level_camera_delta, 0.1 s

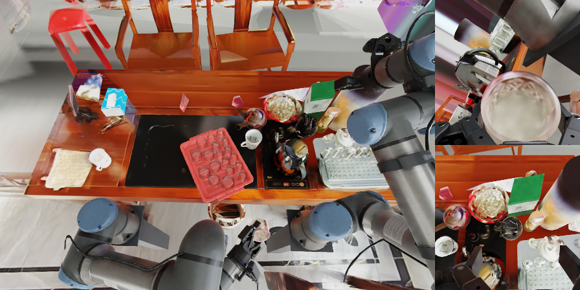R 419 570 510, 1 87 49, 100 0 -1, 87. L 157 963 140, 67 12 73, 33 83 -45, 78. Camera 1745, -2 88 48, 100 2 0

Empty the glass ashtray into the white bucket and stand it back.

L495490497499499499459
